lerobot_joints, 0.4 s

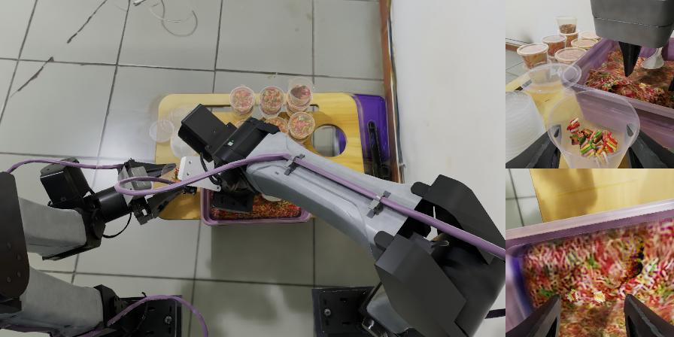R joints 47 101 67 -49 -3 -33, 223 21 76, 4 12 -99, 98 -18 2, 44. L joints 16 102 14 37 78 50, 250 131 75, 40 -90 -16, -91 -40 0, 44. Camera 60 1 727, 30 -3 -95, -4 -100 2
{"right_j1.pos": 46.9, "right_j2.pos": 101.3, "right_j3.pos": 67.3, "right_j4.pos": -49.4, "right_j5.pos": -2.8, "right_j6.pos": -32.9, "right_grip.pos": 49, "left_j1.pos": 16.0, "left_j2.pos": 102.1, "left_j3.pos": 14.1, "left_j4.pos": 36.9, "left_j5.pos": 77.9, "left_j6.pos": 50.2, "left_grip.pos": 49}

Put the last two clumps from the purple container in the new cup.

{"right_j1.pos": 47.2, "right_j2.pos": 101.9, "right_j3.pos": 66.9, "right_j4.pos": -49.5, "right_j5.pos": -2.6, "right_j6.pos": -32.5, "right_grip.pos": 50, "left_j1.pos": 16.0, "left_j2.pos": 102.1, "left_j3.pos": 14.1, "left_j4.pos": 36.9, "left_j5.pos": 77.9, "left_j6.pos": 50.2, "left_grip.pos": 48}
